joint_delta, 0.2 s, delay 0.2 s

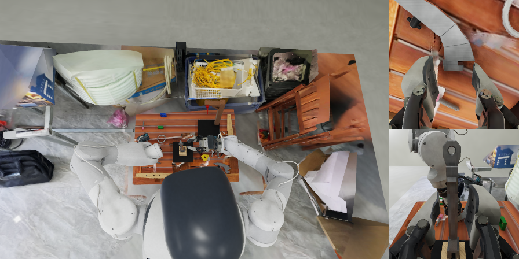R joints -44 -55 -3 -72 -60 -37 -57, 343 41 217, -6 96 27, 100 6 0, 29. L joints 19 -48 36 -102 -79 44 27, 334 256 17, 23 13 -96, 51 -86 0, 41. Camera 73 3 1325, 30 1 -95, 4 -100 0

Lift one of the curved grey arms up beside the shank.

R500500500500500500500501 L490487522508490484497501
